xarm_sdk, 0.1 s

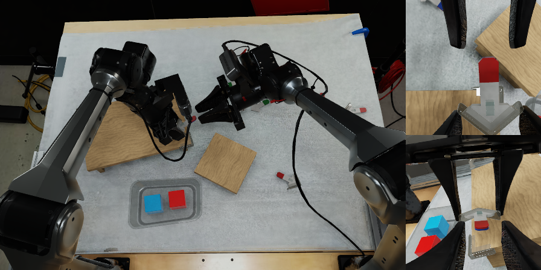R 336 60 143, -30 92 -26, 92 21 -33, 29. L 311 122 123, -14 -49 -86, -91 -28 30, 44. Camera 18 48 837, 36 2 -93, -1 -100 -2
right.set_servo_cartesian([336.2, 59.7, 143.4, -128.0, -64.9, 53.5])
right.set_gripper_position(246)
left.set_servo_cartesian([311.4, 121.8, 122.7, 160.5, -24.3, -64.7])
left.set_gripper_position(375)

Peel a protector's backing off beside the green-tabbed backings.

right.set_servo_cartesian([329.3, 69.4, 142.0, -128.4, -66.5, 56.3])
right.set_gripper_position(248)
left.set_servo_cartesian([310.0, 120.5, 124.0, 159.8, -24.6, -64.5])
left.set_gripper_position(0)
